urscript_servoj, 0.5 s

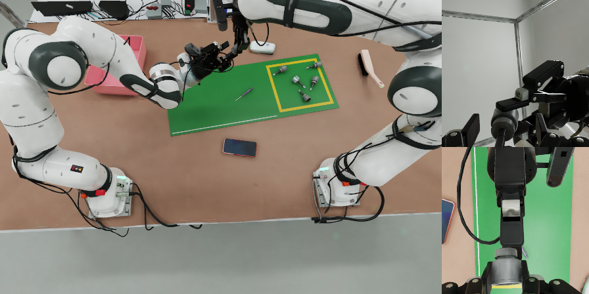R joints 41 10 5 -92 1 102 -53, 421 -70 379, -2 4 -100, 99 15 -1, 33. L joints -15 31 -27 -124 -136 87 81, 423 -46 366, 14 -83 54, -9 54 84, 64. Camera -174 26 1018, 31 -2 -95, -4 -100 1
servoj([0.7171, 0.1712, 0.0886, -1.6042, 0.0251, 1.7864, -0.9192]) # right
rq_move(160) # right
servoj([-0.2634, 0.5488, -0.4716, -2.1720, -2.3759, 1.5112, 1.4088]) # left
rq_move(71) # left

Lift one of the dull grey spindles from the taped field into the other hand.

servoj([0.7240, 0.1941, 0.0902, -1.5918, 0.0195, 1.8096, -0.9128]) # right
rq_move(255) # right
